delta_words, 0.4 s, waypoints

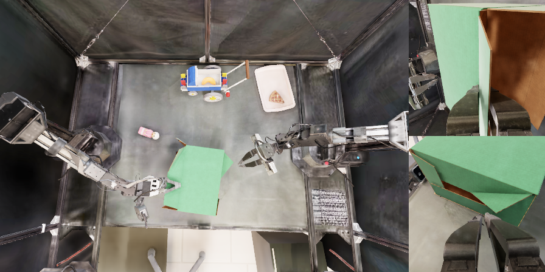R 132 848 76, -79 49 -36, -39 5 92, 0. L -100 841 -2, 80 59 -6, -59 81 6, 2. Camera 987, -1 98 21, 100 1 0

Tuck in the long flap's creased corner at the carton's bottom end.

R left 41 down 17 away 6 tipaway 2 L right 0 tipaway 0 close 2
